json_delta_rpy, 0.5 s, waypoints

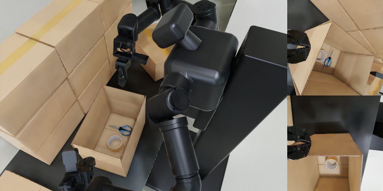R 321 12 308, -4 30 -95, -12 95 30, 0. L 250 434 321, 31 -61 -73, -85 -51 7, 0. Camera -87 583 1229, 25 -50 -83, -90 -43 -1

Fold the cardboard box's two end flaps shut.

{"right": {"position": {"x": -4.0, "y": 16.6, "z": -23.8}, "rotation": {"roll": 0.1, "pitch": 0.3, "yaw": 0.2}}, "left": {"position": {"x": 1.1, "y": -21.0, "z": -19.1}, "rotation": {"roll": 0.0, "pitch": 0.4, "yaw": -0.4}}}
